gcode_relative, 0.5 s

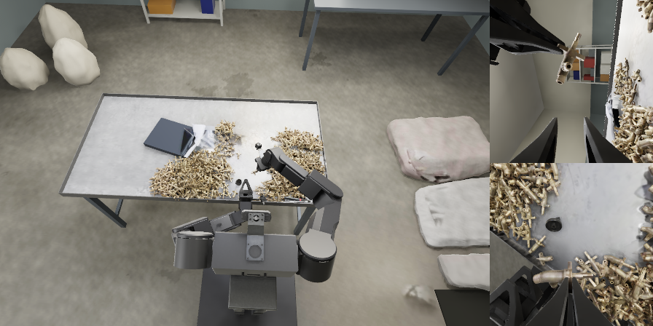R 496 -18 169, 2 38 -93, 51 -80 -32, 4. L 433 45 139, 97 4 23, 23 6 -97, 25. Camera -194 29 1373, 52 2 -86, 5 -100 1

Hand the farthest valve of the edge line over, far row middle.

T1 G91 G1 X-3.7 Y19.9 Z-2.1 A-12.0 B-0.1 C-3.1 S0.0
T2 G91 G1 X6.1 Y-6.6 Z2.6 A9.8 B-5.0 C-3.8 S27.2
